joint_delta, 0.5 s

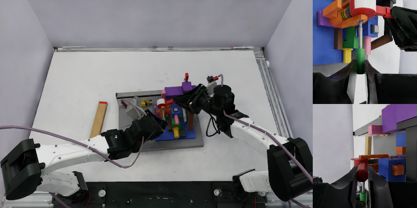R joints 21 77 36 20 -26 66, 319 -77 182, 64 71 -30, -1 -38 -92, 16. L joints -64 75 44 -2 -31 -73, 225 -14 165, 78 -41 -46, 7 -69 72, 14. Camera -168 9 954, 52 0 -86, -1 -100 0

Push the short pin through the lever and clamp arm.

R500500500500501500484 L534517511517523517486
